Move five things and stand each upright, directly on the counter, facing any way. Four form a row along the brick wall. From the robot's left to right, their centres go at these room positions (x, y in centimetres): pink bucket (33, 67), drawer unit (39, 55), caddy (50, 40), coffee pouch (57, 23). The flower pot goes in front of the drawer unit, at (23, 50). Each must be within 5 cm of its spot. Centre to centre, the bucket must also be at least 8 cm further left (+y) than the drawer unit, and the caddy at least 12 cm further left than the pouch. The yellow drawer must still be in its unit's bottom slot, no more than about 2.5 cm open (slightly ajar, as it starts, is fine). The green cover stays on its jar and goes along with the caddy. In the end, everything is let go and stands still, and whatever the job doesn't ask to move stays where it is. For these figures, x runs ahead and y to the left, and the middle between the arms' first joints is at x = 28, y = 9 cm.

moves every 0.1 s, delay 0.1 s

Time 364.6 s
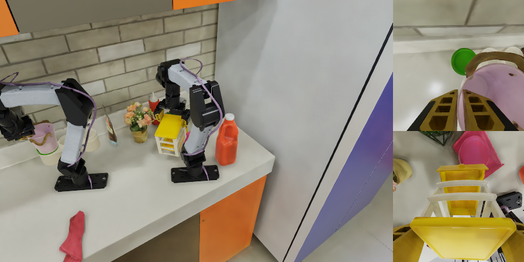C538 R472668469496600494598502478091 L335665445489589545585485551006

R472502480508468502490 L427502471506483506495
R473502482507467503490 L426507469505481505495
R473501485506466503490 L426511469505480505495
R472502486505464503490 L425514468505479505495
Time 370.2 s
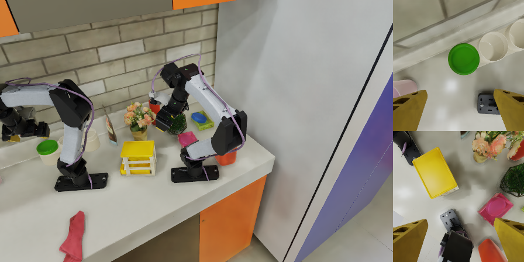C538 R472655458463591517546503589094 L343669451497593537599498513094

R540495547507527499500 L588509516494531491500
R546495550502526497500 L587508510495530490500
R549494553499525496500 L586507506495530490500
R549492551499522497500 L583505501496530488500
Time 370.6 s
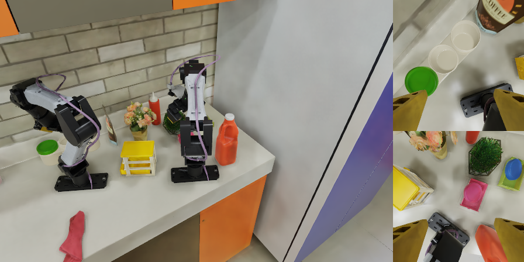C538 R490656474477593529579500561094 L372669460516593532595494468094

R550491547500521498500 L581503498497530487500
R544492537501517498500 L578501493497529485500
R539492531501514498500 L576499491497529485500
R525493521502508497500 L573498490497530485500
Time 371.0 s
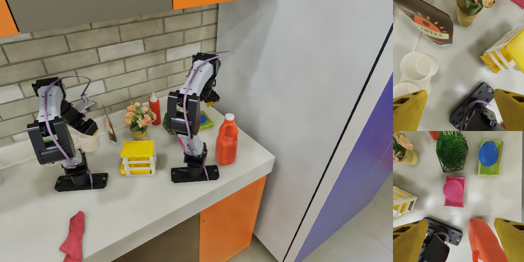C538 R504656485483595526590505543094 L397667459538590520572485432094

R514491513504504497500 L571497491498530484500
R507490507505502498500 L569500491498531484500
R506491506505502498500 L568502491498532484500
R505491506505502498500 L562506490498530486500
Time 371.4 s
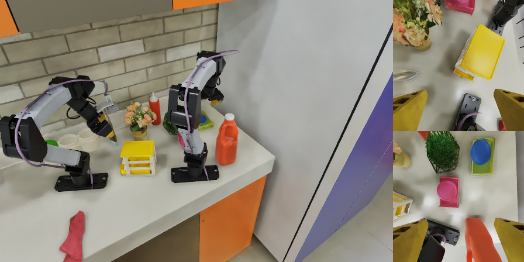C538 R506657487484595526591504541094 L418666456555584500537476410094

R505491506505502498500 L555508490498528487500
R504492505504502499500 L543510491497522489500
R503494503503502499500 L534512491497518491500
R501497501 L520508492499512494500
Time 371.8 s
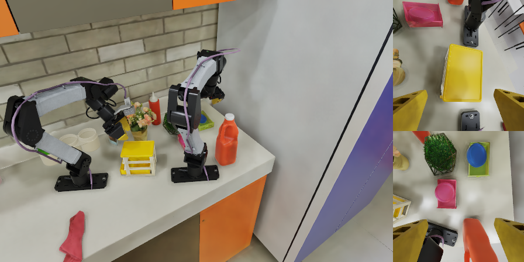C538 R507655489486595529592501540094 L433669454560577481511468406094

L510506492500508496500
L503504493501505498500
L501505493500504499500
L500505492500503499500
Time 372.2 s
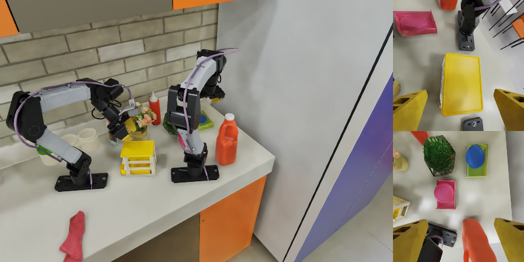C538 R507654488486594530592501540094 L435669454562576478506468405094

L499505492500503500500
L499505493
L499501496
L499500498
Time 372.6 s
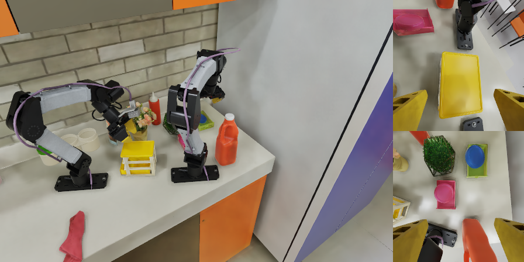C538 R507654488486594530592501540094 L435670452561575477504468405094

hold
hold
hold
hold
